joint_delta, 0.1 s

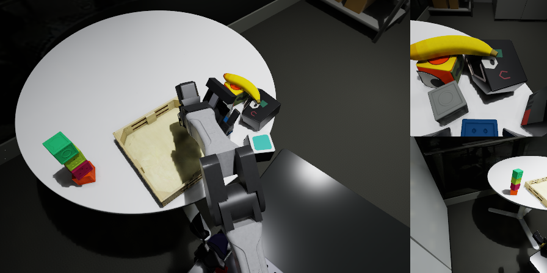R joints -32 149 121 -31 51 51, 431 -396 52, -13 -83 -55, -99 15 1, 74. Camera 160 12 767, 33 -39 -86, -75 -66 1

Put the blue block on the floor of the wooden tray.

R499499488514501497501
